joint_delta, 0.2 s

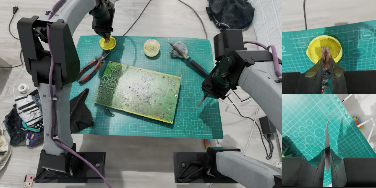R joints 2 76 49 -49 13 41, 236 -239 72, 24 -22 -94, -65 -76 1, 8. L joints -10 138 123 -56 0 -1, 506 142 44, 32 -5 -95, -16 -99 0, 11. Camera 15 -1 622, 37 0 -93, 0 -100 0

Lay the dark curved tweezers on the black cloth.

R500500500500500500492 L501498487510500501489
